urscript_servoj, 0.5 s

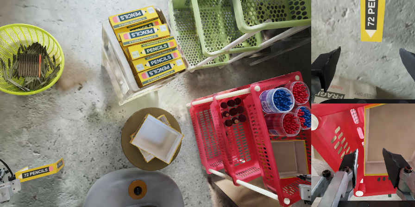R joints -35 -66 -6 117 33 10 -68, 200 -553 679, -1 -32 -95, 100 -3 0, 33. L joints 31 10 43 -99 -11 6 43, 219 559 266, 0 0 -100, -99 -16 0, 78. Camera 442 191 1253, 11 -29 -95, -3 -96 28
servoj([-0.6068, -1.1561, -0.1112, 2.0348, 0.5790, 0.1740, -1.1940]) # right
rq_move(163) # right
servoj([0.5431, 0.1787, 0.7551, -1.7248, -0.1932, 0.0981, 0.7440]) # left
rq_move(40) # left

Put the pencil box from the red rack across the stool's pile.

servoj([-0.6235, -1.1339, -0.1851, 2.0729, 0.5273, 0.1476, -1.1008]) # right
rq_move(162) # right
rq_move(38) # left
